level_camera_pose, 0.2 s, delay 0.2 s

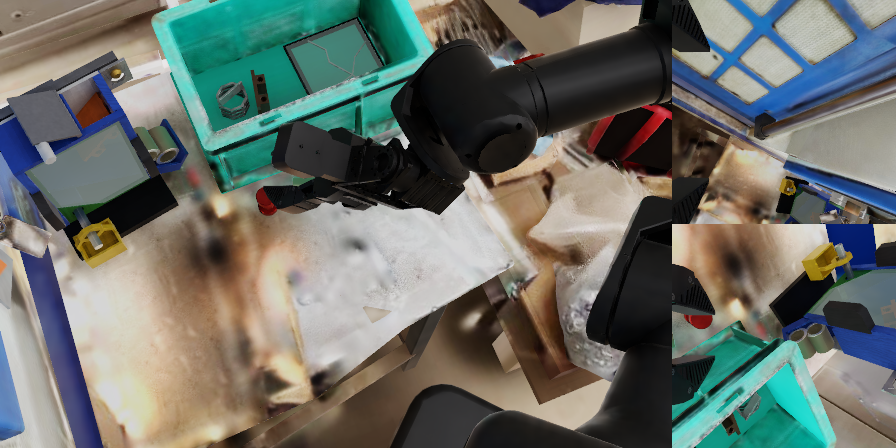R -70 919 411, -59 75 30, 21 -22 95, 40. L -174 492 -144, -45 82 36, 62 -1 79, 108. Camera 1032, 0 94 35, 100 0 0
R483730353441575530521478595040 L456623214455582536562499579108

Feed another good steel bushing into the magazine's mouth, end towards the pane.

R489737355447582522510480597040
